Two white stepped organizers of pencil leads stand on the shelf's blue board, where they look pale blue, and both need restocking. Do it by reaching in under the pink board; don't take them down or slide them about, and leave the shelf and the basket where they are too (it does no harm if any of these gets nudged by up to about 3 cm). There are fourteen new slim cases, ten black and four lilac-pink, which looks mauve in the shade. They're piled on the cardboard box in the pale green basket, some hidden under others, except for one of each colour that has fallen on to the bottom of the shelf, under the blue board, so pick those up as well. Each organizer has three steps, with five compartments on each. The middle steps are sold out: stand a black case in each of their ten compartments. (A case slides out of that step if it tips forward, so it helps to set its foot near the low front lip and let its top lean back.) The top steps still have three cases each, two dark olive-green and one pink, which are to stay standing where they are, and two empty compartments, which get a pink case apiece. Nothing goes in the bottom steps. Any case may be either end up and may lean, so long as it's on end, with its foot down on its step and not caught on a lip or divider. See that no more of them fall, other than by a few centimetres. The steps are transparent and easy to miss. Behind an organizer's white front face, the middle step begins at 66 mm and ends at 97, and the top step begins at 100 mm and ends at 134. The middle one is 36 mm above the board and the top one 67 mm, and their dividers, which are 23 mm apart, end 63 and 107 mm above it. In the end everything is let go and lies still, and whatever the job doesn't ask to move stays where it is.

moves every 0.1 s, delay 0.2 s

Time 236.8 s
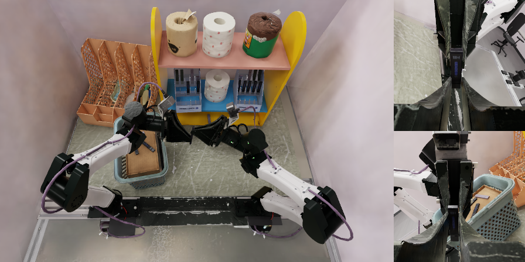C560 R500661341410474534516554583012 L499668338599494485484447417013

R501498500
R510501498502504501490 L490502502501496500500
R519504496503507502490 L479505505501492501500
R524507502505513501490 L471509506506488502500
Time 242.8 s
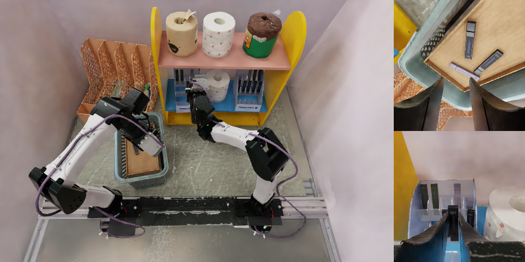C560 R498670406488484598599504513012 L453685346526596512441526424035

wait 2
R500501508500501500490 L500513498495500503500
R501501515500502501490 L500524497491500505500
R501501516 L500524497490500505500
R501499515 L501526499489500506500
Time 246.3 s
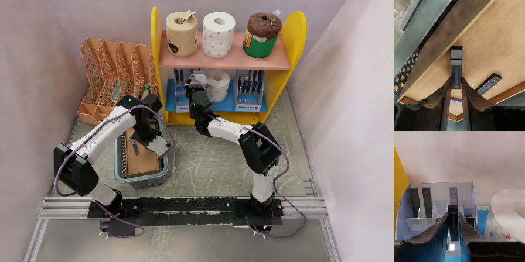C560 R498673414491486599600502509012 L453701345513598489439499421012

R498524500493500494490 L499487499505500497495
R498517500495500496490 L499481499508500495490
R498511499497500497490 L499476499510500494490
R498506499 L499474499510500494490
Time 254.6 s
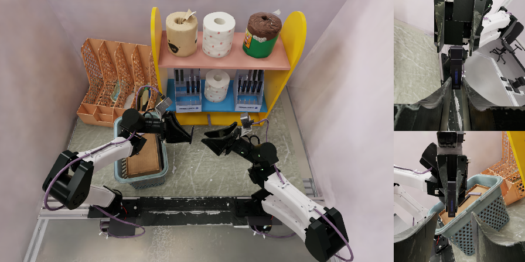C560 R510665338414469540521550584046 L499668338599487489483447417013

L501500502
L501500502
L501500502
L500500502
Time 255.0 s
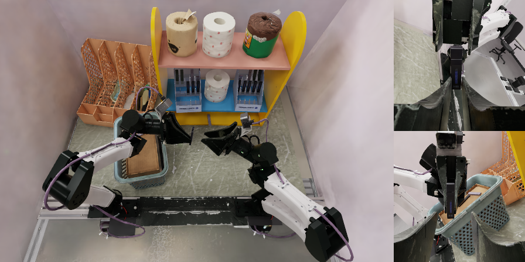C560 R510665338414470540521550584046 L499669337598487488483447417013

hold
hold
hold
R492497502498498500500
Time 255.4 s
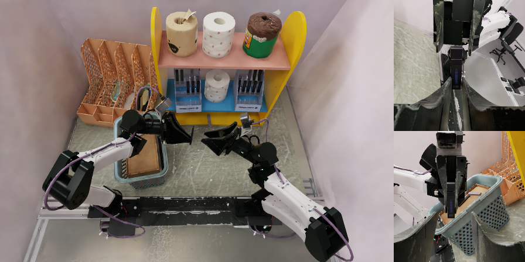C560 R510665338414470540521550584046 L499669338598487489484447417013

R486494504498496499500
R486492504498496499500
R485491505499496499500
R488491503500496500500
R488488501501496501500
R489489501501497501500
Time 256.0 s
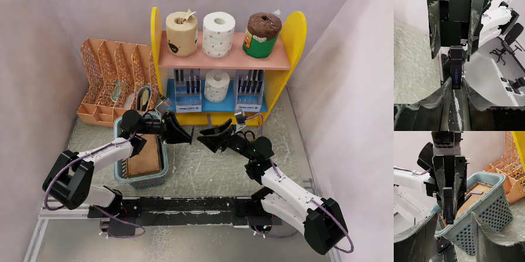C560 R506665340411473538519553583046 L499669338599487489484447417013

R491490500501497501500
R492489500
R493489501
R493490501501498501500
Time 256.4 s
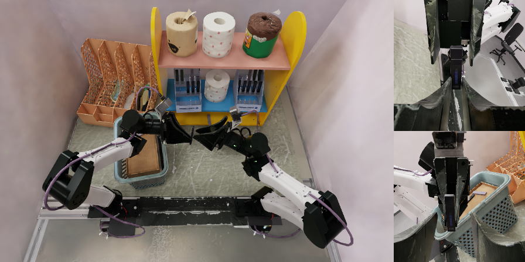C560 R502664340410474535517554583046 L499669338599487489484446417013

R493490501
R496491501
R497492500
R499494500
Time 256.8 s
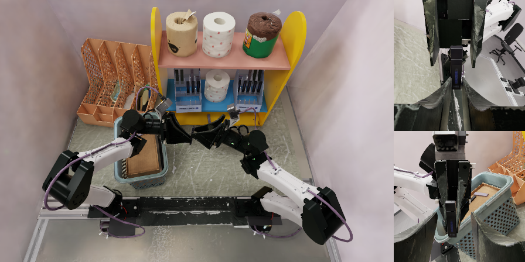C560 R501663341410474534516554583046 L499669338599487489484446417013

R499494500
R499494500
R499493499
R500494500
R500496500
R500498501
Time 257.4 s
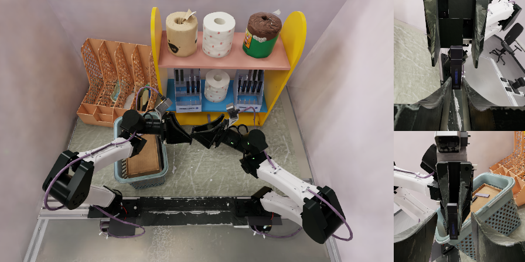C560 R500662341409474533515554583046 L499669338599487489484446417013

hold
hold
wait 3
R500500501500501500461
R501500501500501500461
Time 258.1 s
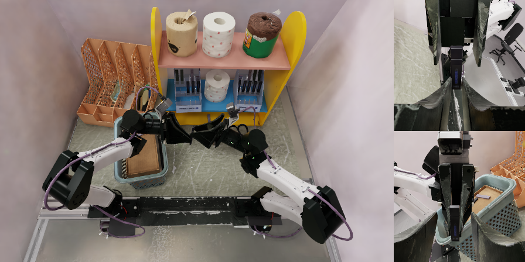C560 R500661341409473533514553584046 L499669338599487489484446417013

R501500501500501500472
R501499499500500500495
R501499499500500500495
R501499499500500500495
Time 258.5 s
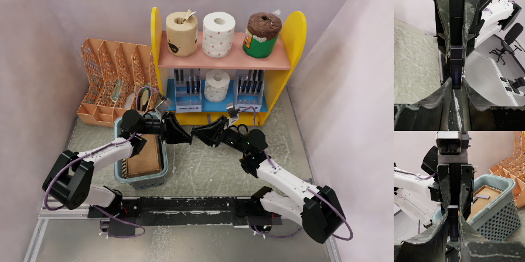C560 R500661341410473533515553583012 L499669338599487489484446417013

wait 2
L500500500500500500519
L500500500500500500519
L501500500500500500517
hold
R508505500501503500490 L490502503500496501500
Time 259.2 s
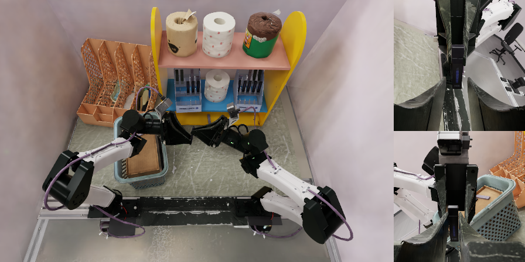C560 R500660341410473533515553584012 L499669338599487489484446417030

R517508498502506500490 L480505505499491501500
R521510506504512499490 L471508507495485503500
R521516515505517498490 L466509508493481504500
R509518534504521495490 L473509508491480505500
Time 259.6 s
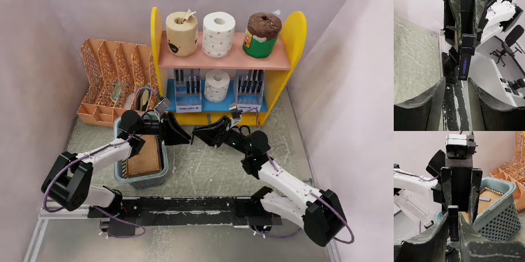C560 R502659339411470534515551585012 L496670338599488493488443418030

R500522548502524492490 L479513508488480507500
R497520544501520492490 L487515507488485507500
R494512546502520492490 L489516507489486508500
R493506546503519492490 L489516507490487508500
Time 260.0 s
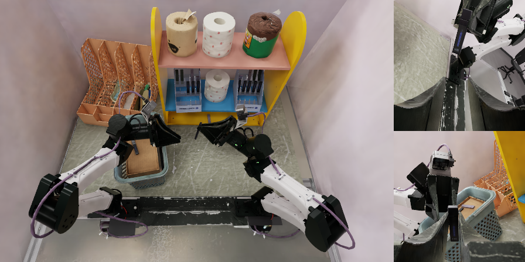C560 R505660346417469547530546583012 L488671340599492512504437422030

R492498548506520493490 L488515505491487508500
R491500552505520492490 L487512504493487508500
R491504552505520491490 L486510503494488509500
R491502551505520492490 L486510503494488509500
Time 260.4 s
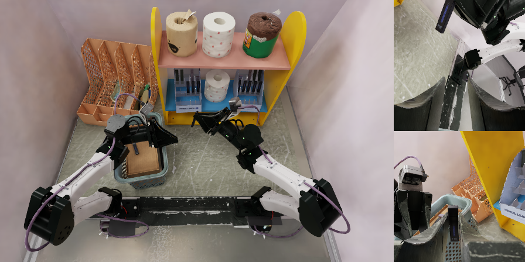C560 R502661360425474560547543577012 L485674341597500525518429431030

R495502536505515494490 L490506504496491507500
R495502535505515494490 L489502504497491507505
R494501537506516494490 L487498504498491508505
R491497540506517494490 L486495503499490508500
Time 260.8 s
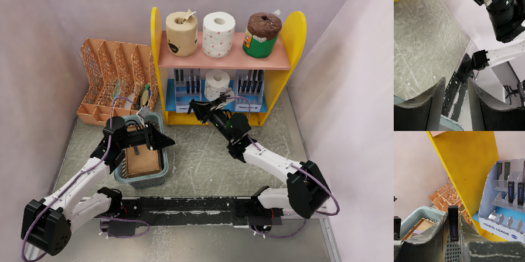C560 R498662373434477571562537569012 L481679341593511535531425441031

R490499544507520493490 L482494502499489510500
R493501545507523492490 L479497502497487513500
R496500535507519493490 L482498502497490511500
R495503535506520492490 L479500502496488513500
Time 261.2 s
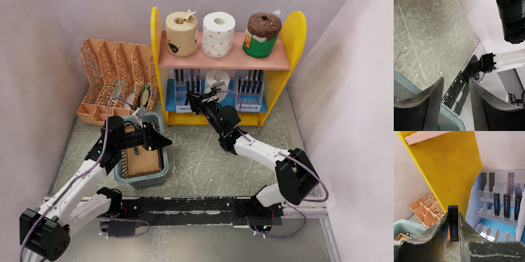C560 R495662383442478579572532562012 L478681341588520542542425449035

R494504535506520492490 L475503501494487514500
R488510538505516492490 L471502500492485516500
R485522537502512492490 L468499500492484517500
R489527529500507494490 L467500499490484517500
